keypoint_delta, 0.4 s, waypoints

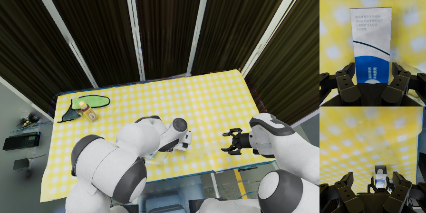R 342 976 296, -65 74 16, -24 0 -97, 74. L 61 1080 326, -7 100 5, -25 3 -97, 68. Camera 1110, -1 88 47, 100 1 0

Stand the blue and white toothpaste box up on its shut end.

R499499501501502494503501502 L499508501503501505500501494
